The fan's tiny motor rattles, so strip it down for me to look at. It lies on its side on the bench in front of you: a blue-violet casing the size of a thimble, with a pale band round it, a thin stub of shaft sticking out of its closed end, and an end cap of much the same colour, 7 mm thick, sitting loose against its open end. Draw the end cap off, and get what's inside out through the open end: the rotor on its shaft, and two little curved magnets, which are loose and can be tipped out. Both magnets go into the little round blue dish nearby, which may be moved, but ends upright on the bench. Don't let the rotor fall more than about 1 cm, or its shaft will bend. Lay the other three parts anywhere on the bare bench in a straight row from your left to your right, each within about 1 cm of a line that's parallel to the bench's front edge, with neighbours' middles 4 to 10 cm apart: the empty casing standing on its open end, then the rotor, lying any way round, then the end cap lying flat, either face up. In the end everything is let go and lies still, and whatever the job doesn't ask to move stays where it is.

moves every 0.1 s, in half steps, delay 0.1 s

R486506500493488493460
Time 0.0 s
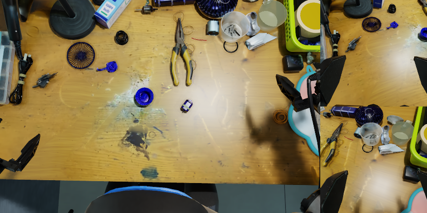C581 R569636291471561574595507532082e574623222 L430636261531557576593497464082e431635200

R471512497484478486460
R449520496473460475466
R435528493466450470485
R428536488462442466495
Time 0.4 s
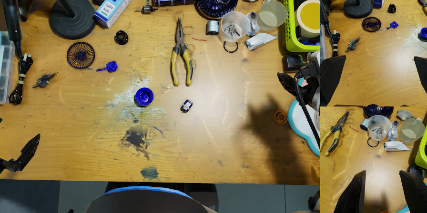C581 R563637291468571563589500546037e575618225 L430636261531557576593497464082e431635200

R428544486460442466500
R432546484464438468500
R438548483468436467500
R446546484474432471500
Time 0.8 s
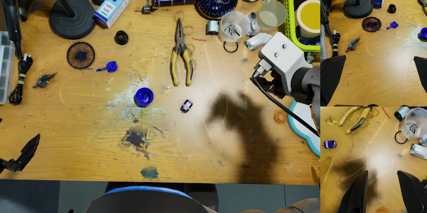C581 R549641290464587534564497576034e575609235 L430636261531557576593497464082e431635200

R450540488481430472500
R452538489487426477500
R453532493492424481500
R455526495496422486500
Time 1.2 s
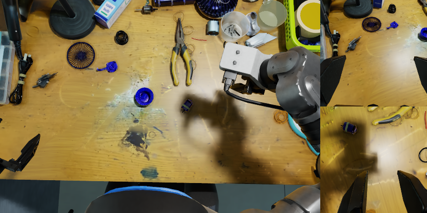C581 R539648288467594510525499597034e571606244 L430636261531557576593497464082e431635200

R455522497499422490500
R458518499503422492500
R456516501503420494500e470492534
R456520501504420496500e466490536
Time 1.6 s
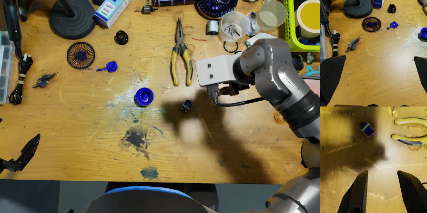C581 R530652286471596494478500598034e566608249 L430636261531557576593497464082e431635200

R457528497502420496500
R459540491500426498500
R465544494504432498500
R475554497504446498500
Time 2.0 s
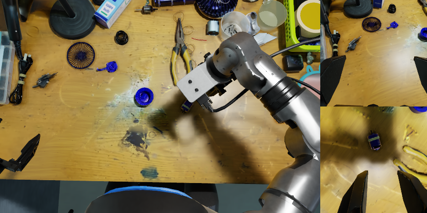C581 R522658285478596482437500577034e559609255 L430636261531557576593497464082e431635200

R483564496504458498500e464514518
R492554497504472498500e473508513
R498540498502482498500
R496516502502490500500
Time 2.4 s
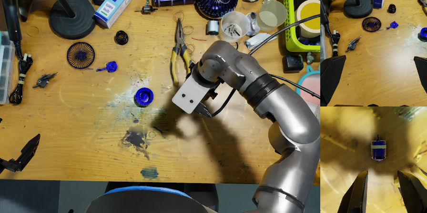C581 R520669283484596477420501560034e554612257 L430636261531557576593497464082e431635200

R497504506
R499498506
R497496506
R496496504
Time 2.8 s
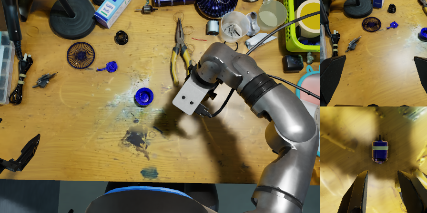C581 R520670283485596477419501558034e553613258 L430636261531557576593497464082e431635200

R496496504
R496496504
R496496504
R498498504
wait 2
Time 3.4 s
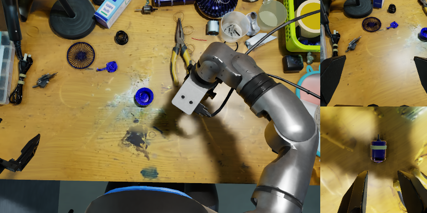C581 R519670283485596477418501558034e552613258 L430636261531557576593497464082e431635200

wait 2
R502510496495502505500
R503522492489502509500
R503530488487502510500
R499530488489502509500
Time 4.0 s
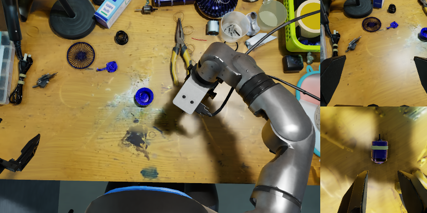C581 R520672283483595475418501558034e551614258 L430636261531557576593497464082e431635200

R497526490495502505500
R497526490
R501518492
R501512494
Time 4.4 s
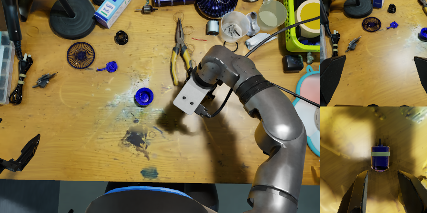C581 R519676282480594473419500558034e550617258 L430636261531557576593497464082e431635200

R503506494
R503504494
R503504494
R504504496
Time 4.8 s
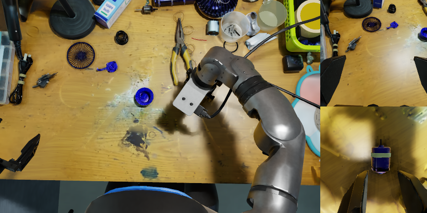C581 R519677281480594473419500558034e549617258 L430636261531557576593497464082e431635200

R504504496
hold
hold
hold
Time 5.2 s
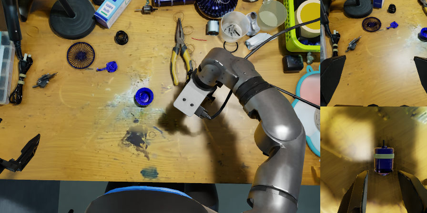C581 R519677281480594472419501558034e550617258 L430636261531557576593497464082e431635200

hold
R498500500
R496498498
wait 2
R500500500500502500481
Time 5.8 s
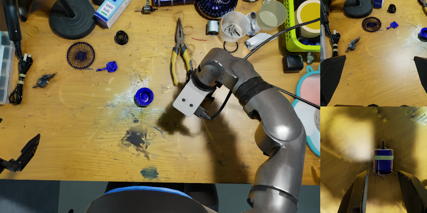C581 R519677281481594472419501558034e550617258 L430636261531557576593497464082e431635200

R500500500500502500481
R500500500500500500490
R498500500500500502495
R500500500500500502495
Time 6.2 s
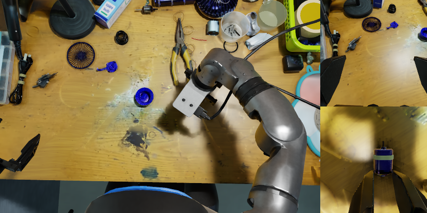C581 R519677281481594472419501559021e550617258 L430636261531557576593497464082e431635200

R500500500500500500495
R505500505500500500505
R509498511
R510498515
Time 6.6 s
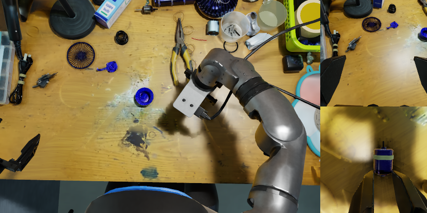C581 R519677281480594472419500558021e550617258 L430636261531557576593497464082e431635200

R510498517
R507498511
R505498507
R502498504
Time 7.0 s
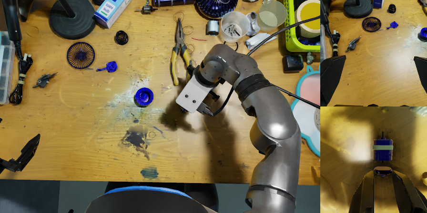C581 R520677283479594472419500559020e548617258 L430636261531557576593497464082e431635200

hold
hold
hold
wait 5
R508490499504502496500 L511500505500504500460
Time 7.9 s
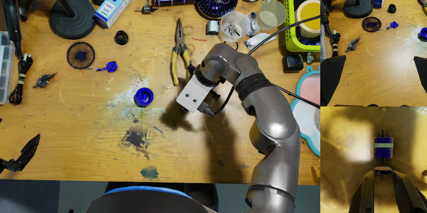C581 R521677283480594472419500559020e548617258 L430636261531557576593497464082e431635200

R516482496509504493500 L521498510502510500460
R531474492518508484500 L541496519502520500467
R539474487526510477500 L555494526504526502487
R545484485531512472500 L581492535504536502500
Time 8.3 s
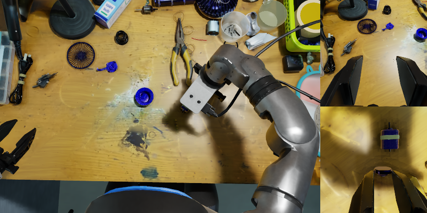C581 R525673283485597480422501563020e555613256 L434636263536556574591497458038e431635202

R542494483535512470500 L595494541502544500500e477490549
R545500487537512468500 L605496540498550504500e469478564
R549498490537512468500 L611502535493552507500
R551498492537514468500 L606508526487548514500
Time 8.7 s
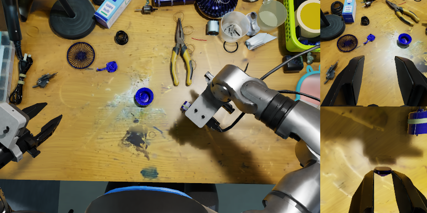C581 R534672280503600498427503568021e564609251 L450634270553556564578500437036e427633212

R551498492537514468500 L597514517480546520500
R547502492537512468500 L583522504475542527500
R546506495537512468500 L574526499471538530500
R532514496531508472500 L564530495471532530500
